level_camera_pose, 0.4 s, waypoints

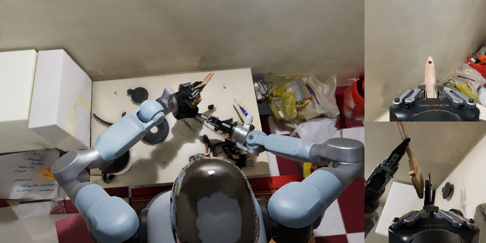R 49 1158 447, -86 14 48, 24 96 16, 3. L 75 1078 558, 71 36 61, 66 -3 -75, 20. Camera 1329, -2 94 33, 100 2 0
R512789362414514548524596516003 L519769390571536561566497425020

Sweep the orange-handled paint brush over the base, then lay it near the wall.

R513791361414521546540584536000 L510760388571536560566497425000
